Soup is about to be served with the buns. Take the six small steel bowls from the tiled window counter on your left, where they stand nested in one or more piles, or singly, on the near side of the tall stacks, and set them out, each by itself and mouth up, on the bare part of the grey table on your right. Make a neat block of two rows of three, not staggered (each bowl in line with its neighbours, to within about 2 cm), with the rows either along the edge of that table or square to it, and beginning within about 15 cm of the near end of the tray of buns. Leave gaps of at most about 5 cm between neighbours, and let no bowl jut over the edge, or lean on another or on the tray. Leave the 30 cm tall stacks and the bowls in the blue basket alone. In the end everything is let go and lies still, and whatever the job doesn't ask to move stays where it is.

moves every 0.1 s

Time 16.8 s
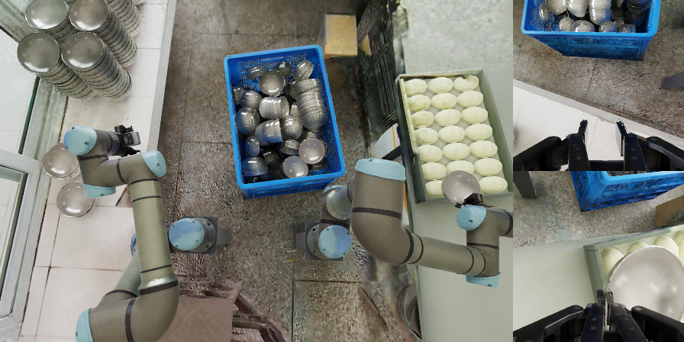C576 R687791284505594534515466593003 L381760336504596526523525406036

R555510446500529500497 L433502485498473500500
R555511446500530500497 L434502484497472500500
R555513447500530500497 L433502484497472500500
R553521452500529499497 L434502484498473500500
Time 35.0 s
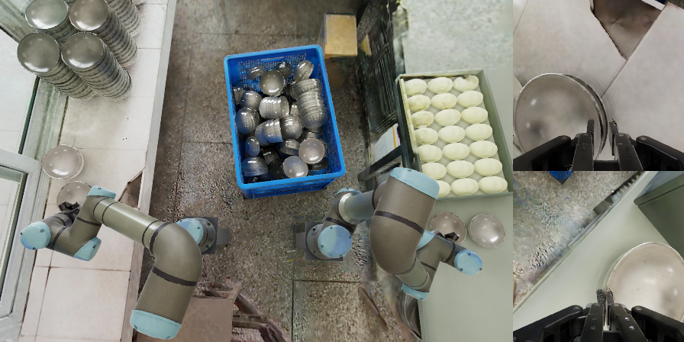C576 R681827252526594523569465564004 L322789277482594529551534421012

R499514501 L500500500500500500481
R498507500500500501532
R498503500500500501532
R499501500500500501532 L500489500
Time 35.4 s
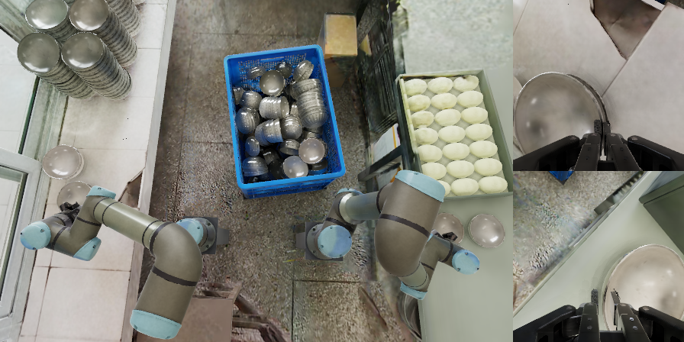C576 R681829252526594523569466563017 L322789277482594529551534421004

R500501500500500500519 L501478500
R497492498500500500507 L501463500
R494483496 L502457500
R491471493 L501459500
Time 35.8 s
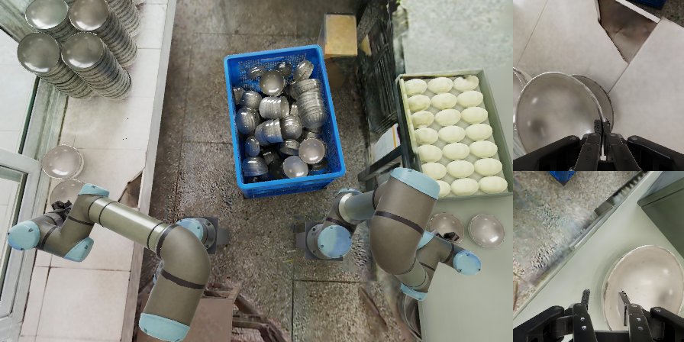C576 R679825251525594523569466563036 L323776277482594529551534421004

R491467492 L501465500
R492468492 L500481500
R493473494 L500491500
R497485496
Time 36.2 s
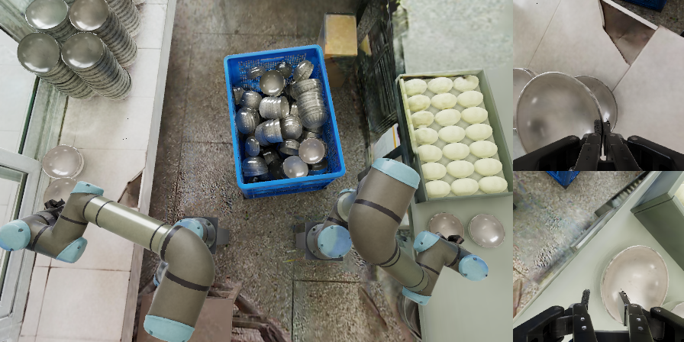C576 R677815248526594523569466563036 L323769277482594529551534421004

R498494498
R500500500
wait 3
R496493504 L511498504
R491486508500499500500 L522495508500501500497
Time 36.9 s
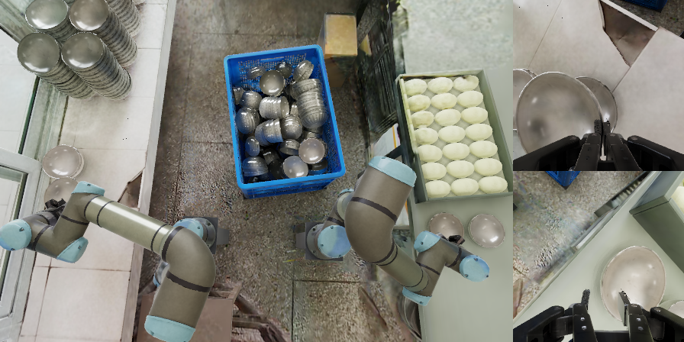C576 R676814248526594523569466563036 L323769277482594529551534421004

R484480517500495500500 L535495519500505500497
R480480523500491500500 L540496527500508500497
R476480532500485500500 L548499539500515500497
R473480536500481500500 L552500546500520500497
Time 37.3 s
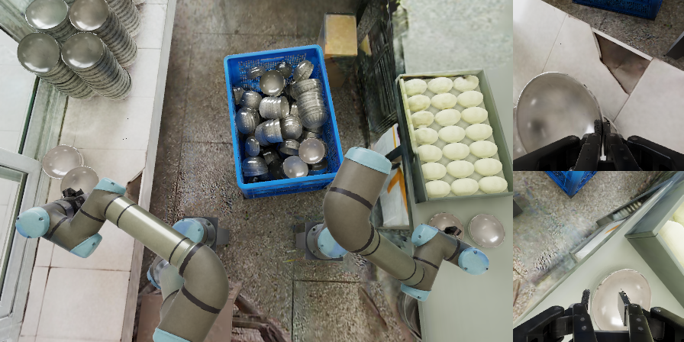C576 R669805258523594526560466572036 L340768288485594531540534415004

R469480542500476500500 L554501554500524499497
R468479544500474500500 L554502557500525499497
R467479546500473500500 L553502559500525499497
R467480547500474500500 L553503559500525500497
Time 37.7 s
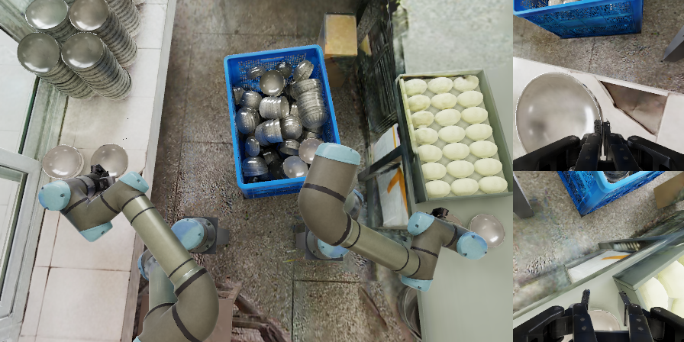C576 R657798274513594532534466587036 L359768309496594534511534407004

R466481547500474500500 L552503558500524500497
R466481547500473500500 L553503558500524500497
R465481546500473500500 L555503556500524500497
R464481545500473500500 L557503554499524500497
